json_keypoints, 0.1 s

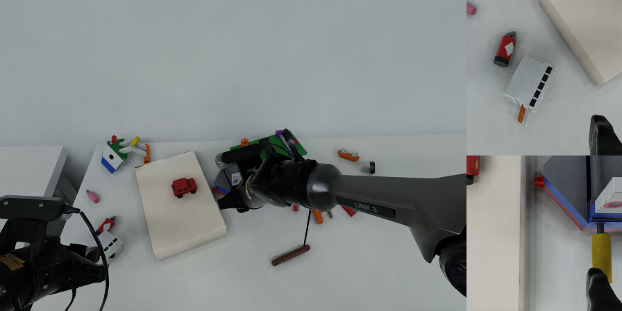R 401 18 64, 46 16 -87, 35 -94 1, 27. L 227 264 176, 61 -9 -79, -14 -99 1, 14. Camera 37 36 585, 68 1 -73, -1 -100 -3
{"right": {"points": [345.5, -1.8, 168.3, 393.0, 39.8, 63.6, 409.3, -3.9, 64.1]}, "left": {"points": [154.3, 274.9, 271.1, 224.6, 247.2, 176.4, 229.2, 280.8, 176.1]}}

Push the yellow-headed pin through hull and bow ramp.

{"right": {"points": [322.6, -8.0, 178.5, 376.6, 37.8, 78.8, 393.0, -6.2, 78.5]}, "left": {"points": [154.3, 274.8, 271.1, 224.5, 246.4, 176.4, 229.3, 281.2, 176.1]}}
